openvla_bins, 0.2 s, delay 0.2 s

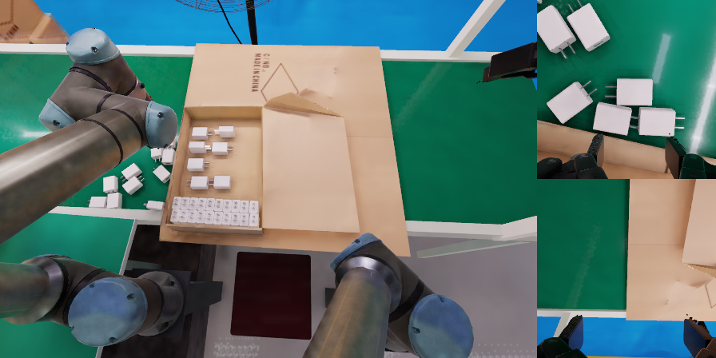R 376 -158 398, 5 -16 99, -100 -3 5, 87. L -313 -124 757, 2 36 93, -18 -92 36, 57. Camera 750, -2 -36 -93

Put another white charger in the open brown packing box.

128 128 128 128 128 128 255 128 128 128 128 128 128 165
